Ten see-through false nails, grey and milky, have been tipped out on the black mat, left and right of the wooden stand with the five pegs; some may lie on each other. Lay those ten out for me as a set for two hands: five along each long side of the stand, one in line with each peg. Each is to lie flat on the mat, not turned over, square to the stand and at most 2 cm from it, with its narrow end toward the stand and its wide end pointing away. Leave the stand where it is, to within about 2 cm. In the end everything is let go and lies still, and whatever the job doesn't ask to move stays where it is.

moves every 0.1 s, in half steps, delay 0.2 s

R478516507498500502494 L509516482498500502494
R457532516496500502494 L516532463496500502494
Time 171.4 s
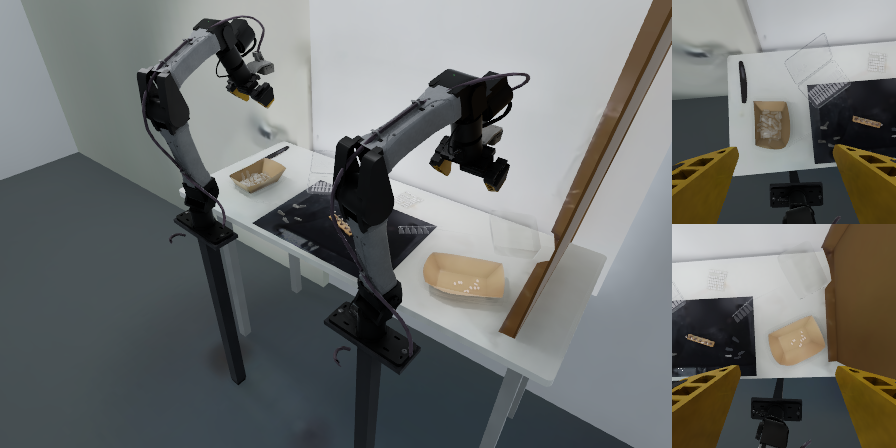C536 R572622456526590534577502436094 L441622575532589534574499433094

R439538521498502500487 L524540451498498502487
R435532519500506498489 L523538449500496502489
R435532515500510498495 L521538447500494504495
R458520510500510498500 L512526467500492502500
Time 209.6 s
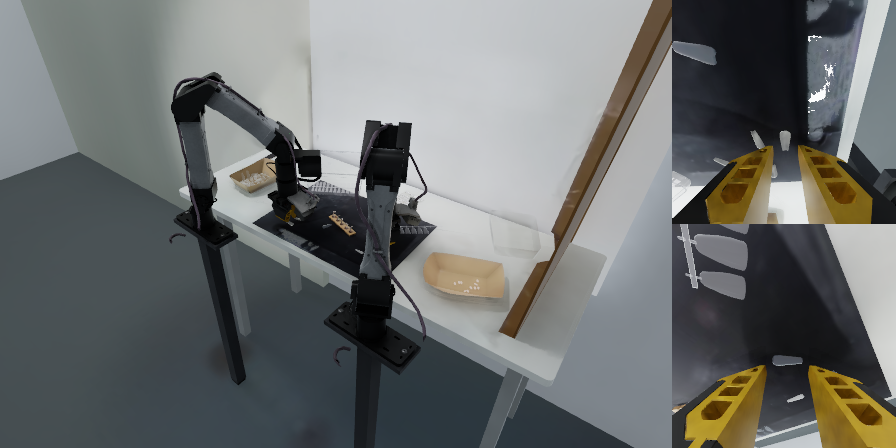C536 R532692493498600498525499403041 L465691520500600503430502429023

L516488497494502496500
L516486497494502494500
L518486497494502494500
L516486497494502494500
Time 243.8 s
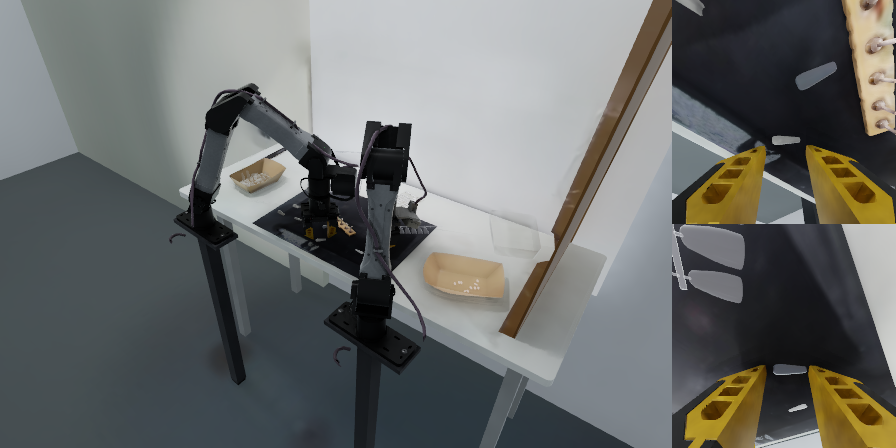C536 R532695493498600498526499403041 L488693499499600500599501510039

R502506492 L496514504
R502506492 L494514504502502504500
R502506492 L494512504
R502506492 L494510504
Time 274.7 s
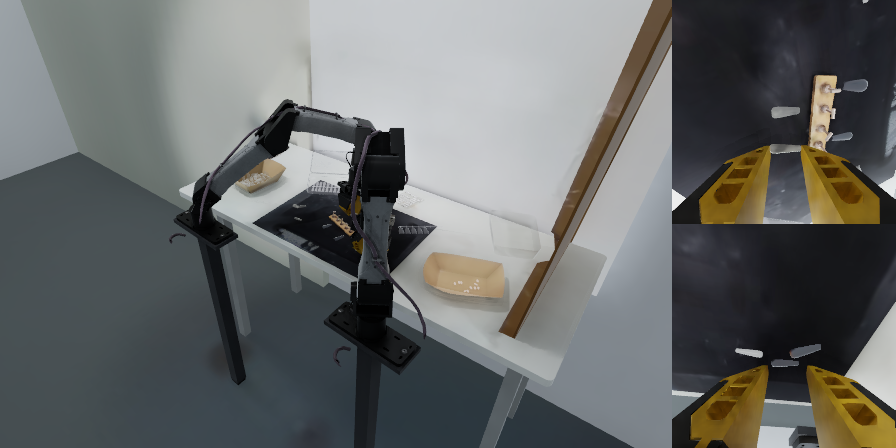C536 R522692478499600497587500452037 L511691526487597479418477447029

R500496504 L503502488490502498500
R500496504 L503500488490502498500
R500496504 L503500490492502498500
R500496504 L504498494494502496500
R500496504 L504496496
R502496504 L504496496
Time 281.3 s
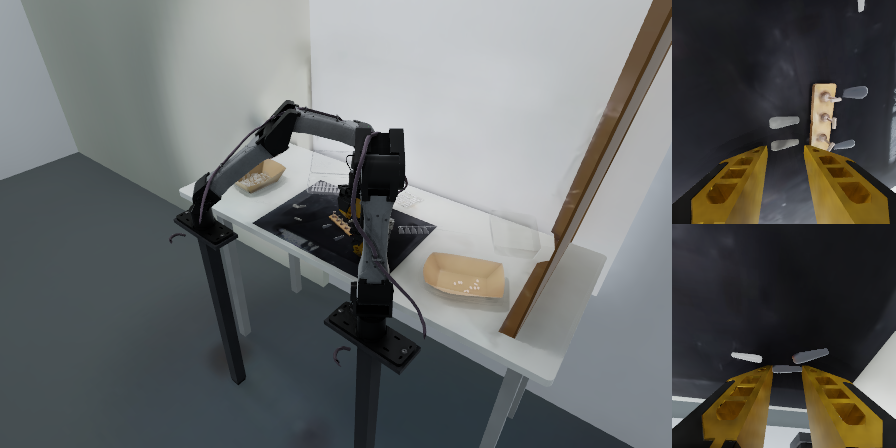C536 R521695478497600497587501452028 L512692524488596475417477449035

R505454520510498498500 L475408527512452499500
R505436520510498498500 L456416536512450499500
R505418530514498497500 L442432545514448501500
R500406538518488495500 L435464555514444505500
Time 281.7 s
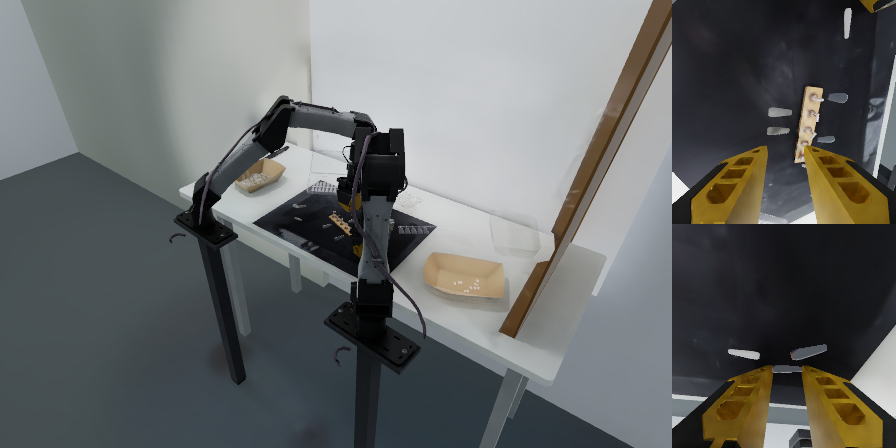C536 R521694476497600495587500452028 L510684524490596475427476436035

R492404540518476493500 L433484557514444507500
R486422545516468491500 L431490554514446507500
R484440545515464489500 L430488552514446505500
R482462545511464487500 L432484551516446505500
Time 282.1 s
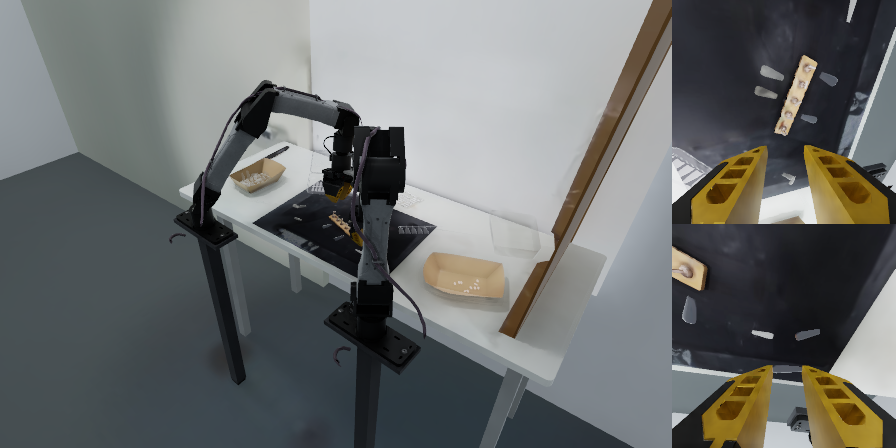C536 R520683479498600497590500457028 L499681529492597477446476419035

R482478543507464488500 L432484551516446505500
R480490545505464488500 L434488549516446503500
R480496543503462488500 L436490547514446503500
R478496545503462488500 L440488543514446503500
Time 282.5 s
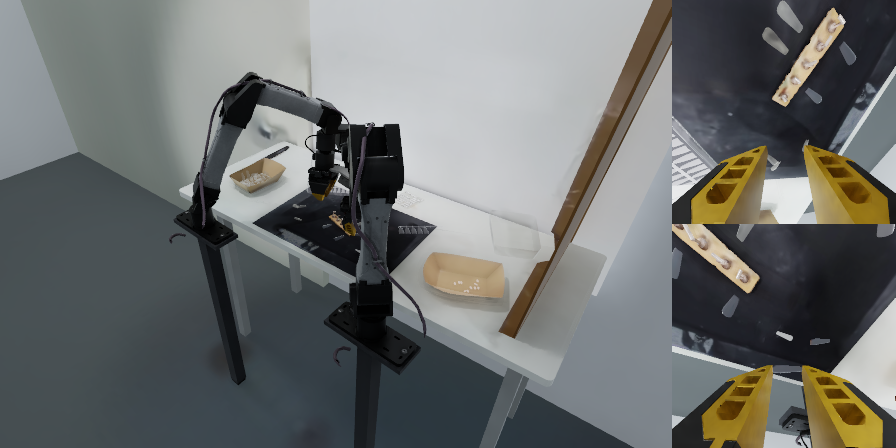C536 R515680485501600500597499474028 L487681534494598479469478408035

R477494551505462488500 L444486543514446503500
R475490555507462488500 L450484539514446503500
R475486557507462488500 L452484536514446501500
R475482559509462488500 L458486534514446501500
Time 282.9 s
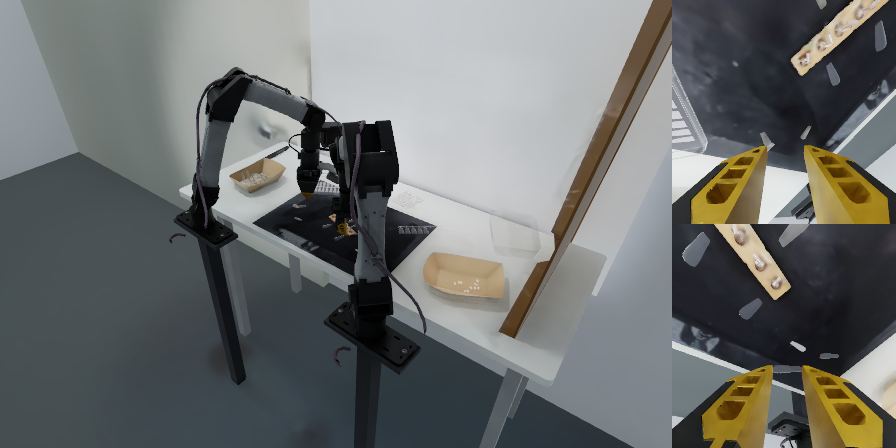C536 R510682489505600499600495494028 L477682538496598481493481402035

R477484557507464488500 L460486532514446501500
R477484553505464486500 L467492528514446501500
R479484551505462486500 L469498526514444501500
R480488549505462486500 L475514521512444503500
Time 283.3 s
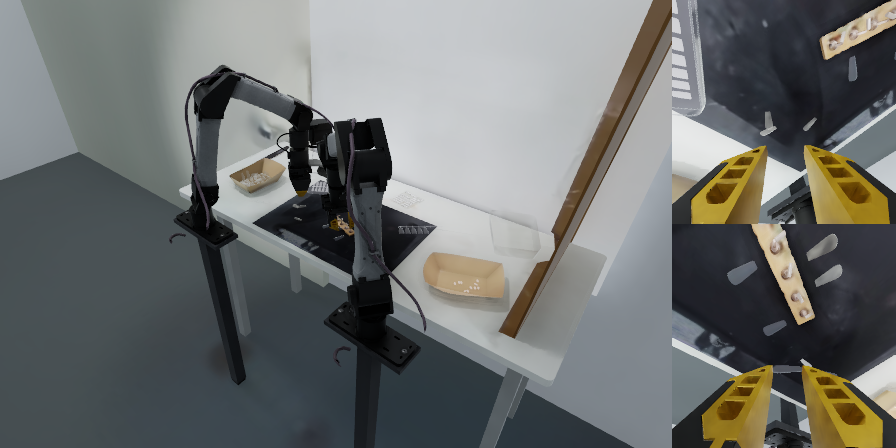C536 R505682497509600502599491512028 L471681540500599483518483403035

R482492545505462486500 L477528519512442503500
R486504541503464486500 L483538519510444503500
R490512535501466488500 L485536519510446503500
R494510532503472490500 L491524518510456502500
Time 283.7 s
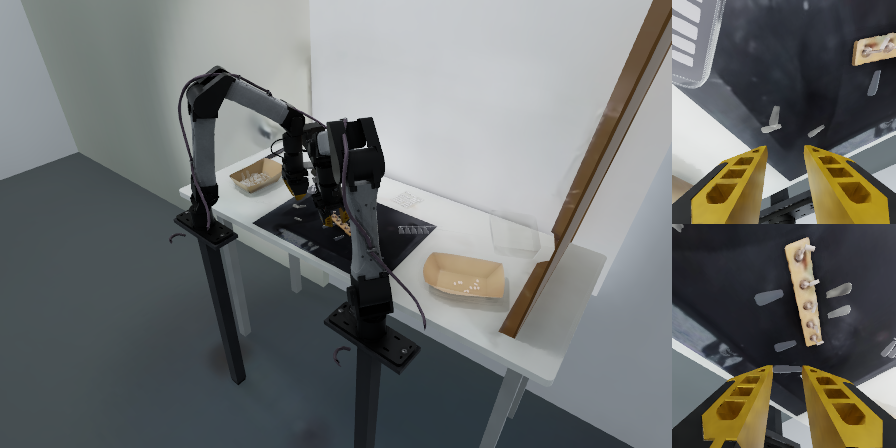C536 R500683503513599504594486530028 L468686540503599486541486410035

R499508528506476492500 L491514518508470504500
R501506524506480492500 L493504518508480504500
R503508518506482492500 L495502520508488502500
R504512510502484492500 L495504520508492502500
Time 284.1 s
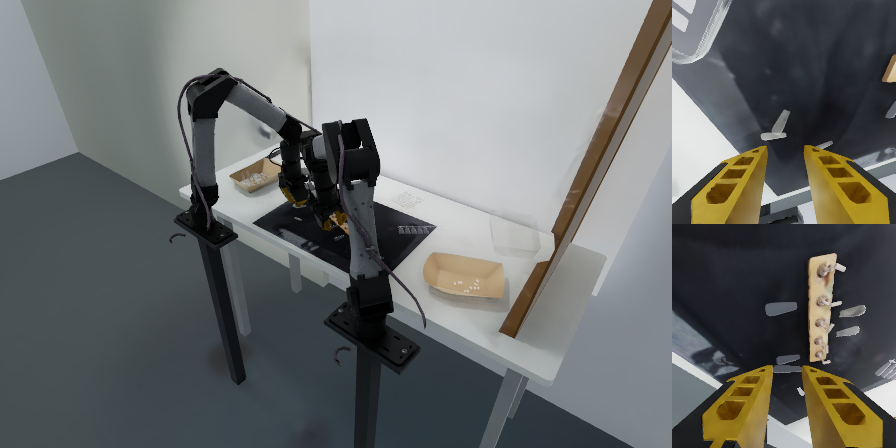C536 R499687505516599505589484543028 L467691540505599488556487418035

R506516504500484492500 L493504518508492504500
R508516502500488492500 L493502518508494504500
R506516500500492492500 L493502518508494504500
R506516500500494494500 L493502518508494504500
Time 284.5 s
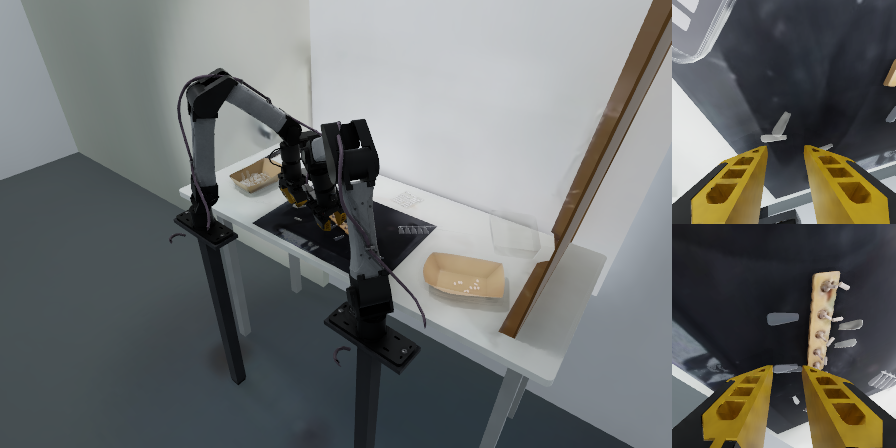C536 R498689507516598508585482549028 L467692540505599488558487419035

R506510502500496494500 L493502518508494504500
R508506502500498494500 L495500518508494504500
R506502502 L495500518508494504500
R506500502 L495500518508496502500
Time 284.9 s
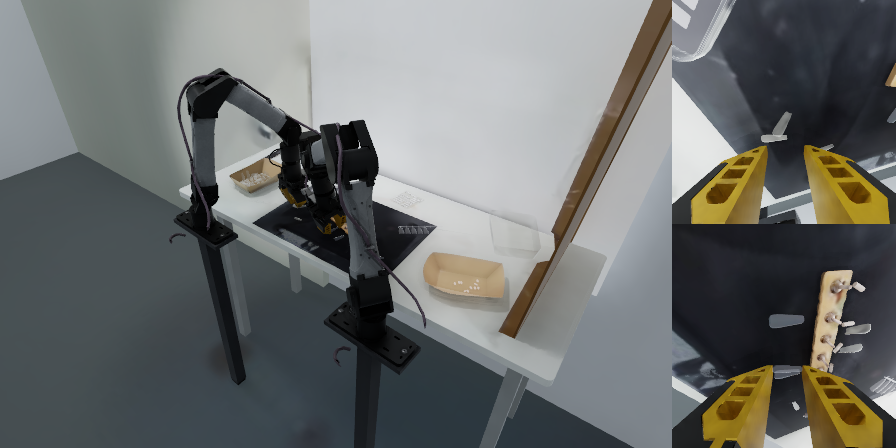C536 R498691507517598508584481551028 L467692540505599488558487420035

R506500502 L495500518508496502500
R506500502 L495500518508496504500
R506500502 L495498518508496504500
R504500502 L495498518508494504500
